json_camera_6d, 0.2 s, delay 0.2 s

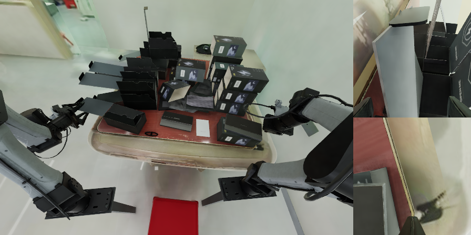R 420 57 593, 8 34 94, 94 29 -18, 0. L -463 -45 636, 35 -62 70, 6 -73 -68, 56. Camera 567, 4 -62 -79
{"right": {"position": [0.420, 0.057, 0.593], "rotation": [0.337, -0.892, 0.301, 0.938, 0.292, -0.185], "gripper": 0.000}, "left": {"position": [-0.463, -0.045, 0.636], "rotation": [-0.933, -0.285, 0.220, 0.064, -0.733, -0.677], "gripper": 0.056}}

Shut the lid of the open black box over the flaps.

{"right": {"position": [0.419, 0.058, 0.593], "rotation": [0.334, -0.893, 0.303, 0.940, 0.290, -0.182], "gripper": 0.000}, "left": {"position": [-0.468, -0.050, 0.639], "rotation": [-0.936, -0.285, 0.206, 0.071, -0.727, -0.683], "gripper": 0.016}}
